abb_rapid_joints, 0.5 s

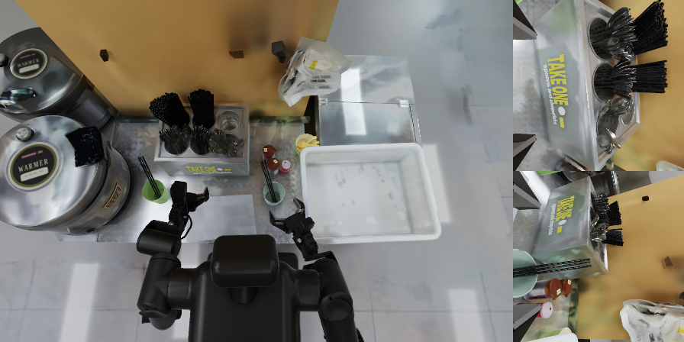R joints 49 -15 4 -137 -14 3 15, 295 -120 223, 86 49 -15, 47 -87 -17, 107. L joints 21 11 10 -160 23 80 5, 358 227 237, 80 -10 -59, -13 -99 -1, 107. Camera 69 -36 1334, 30 1 -95, 1 -100 -1
T_ROB_R: MoveAbsJ [49.2,-15.4,4.4,-137.4,-13.6,3.1,15.0], vmax, fine, tool0;
T_ROB_R: g_MoveTo 106.6;
T_ROB_L: MoveAbsJ [21.3,11.3,10.1,-160.3,22.8,79.7,5.1], vmax, fine, tool0;
T_ROB_L: g_MoveTo 106.6;

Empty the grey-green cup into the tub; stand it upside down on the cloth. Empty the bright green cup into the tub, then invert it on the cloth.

T_ROB_R: MoveAbsJ [42.1,-16.8,14.8,-119.3,-8.3,-11.3,-0.5], vmax, fine, tool0;
